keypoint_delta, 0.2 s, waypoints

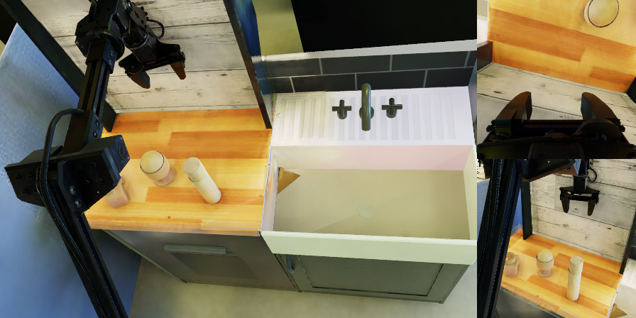R -266 545 485, 1 99 10, -99 2 -11, 56. Camera 803, -21 85 48, 97 24 0

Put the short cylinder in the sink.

R505500490
